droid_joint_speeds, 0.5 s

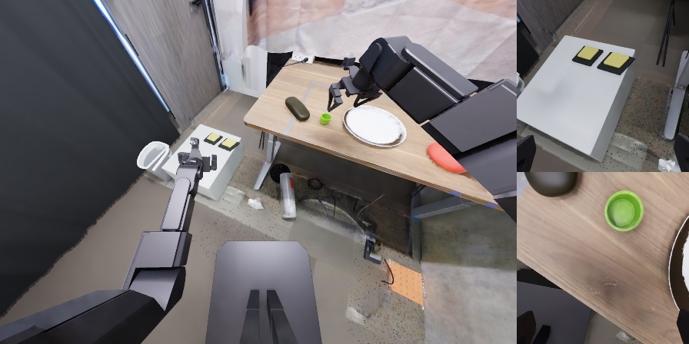R joints -61 37 54 -77 -60 -16 89, 673 -272 146, 20 4 -98, 23 -97 0, 99. L joints 5 -9 0 85 0 1 -34, 601 279 -52, 83 11 -54, 2 -99 -16, 99. Torso joints 40. Base. Camera 218 23 471, 50 0 -87, 0 -100 0

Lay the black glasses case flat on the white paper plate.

[0.00, 0.00, 0.00, 0.00, 0.00, 0.00, 0.00, 0.01, 0.00, 0.00, 0.00, 0.00, 0.00, 0.00, 0.00, 0.01, 0.000, 0.049, 0.004, 0.086]
